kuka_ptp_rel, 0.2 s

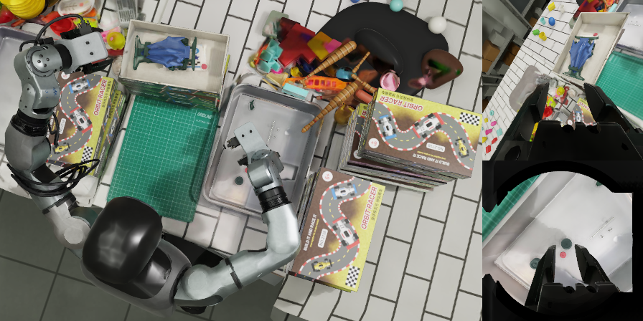R joints -95 -58 70 6 69 67 28, 325 -115 40, 19 27 -94, 79 -61 -1, 29. L joints -124 77 -67 28 -21 49 -80, 368 247 276, 63 -29 -72, -70 -61 -37, 54. Camera 143 -160 1256, 13 5 -99, 41 -91 0

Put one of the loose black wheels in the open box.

R: PTP_REL {A1 0.84, A2 -0.09, A3 0.17, A4 0.01, A5 -0.44, A6 -0.81, A7 -0.07}
R: GRIP(30.0)
L: GRIP(54.6)
